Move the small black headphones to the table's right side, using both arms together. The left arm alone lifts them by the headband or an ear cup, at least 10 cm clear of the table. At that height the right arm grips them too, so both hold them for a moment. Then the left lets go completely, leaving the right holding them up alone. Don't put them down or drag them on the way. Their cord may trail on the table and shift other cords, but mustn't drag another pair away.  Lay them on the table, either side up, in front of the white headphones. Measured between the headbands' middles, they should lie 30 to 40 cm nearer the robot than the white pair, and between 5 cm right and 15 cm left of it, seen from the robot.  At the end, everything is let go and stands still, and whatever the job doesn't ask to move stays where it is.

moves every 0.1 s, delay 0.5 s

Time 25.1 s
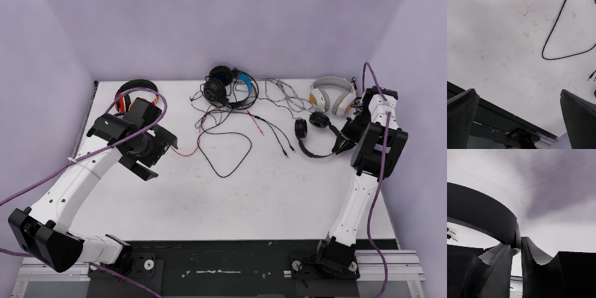C558 R599730390474596497578519440007 L453683355502592539558467575092

R496510495496502504493
R495509495496502504493
R495509495496502504493
R495508495497501504493
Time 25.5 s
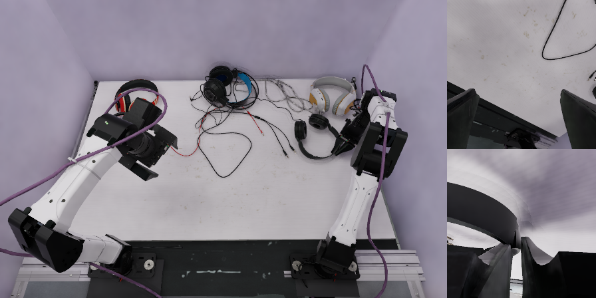C558 R599733390474596497578519440007 L453683355502592539558467575092

R496506496497501503493
R496506496497501503493
R496506496497501503493
R496506496497500502493
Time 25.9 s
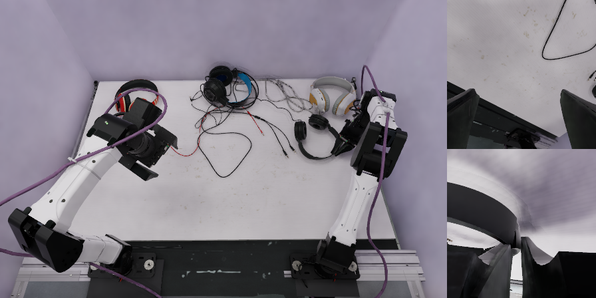C558 R599733390474596497578519440007 L453683355502592539558467575092

R497505497
R499505497
R500505497
R500505498
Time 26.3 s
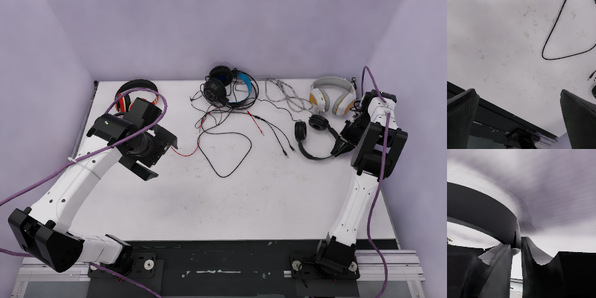C558 R599734390471596497577521439007 L453683355502592539558467575092

R501505498
R501505499
R501505499499500499529
R501505499499500499529
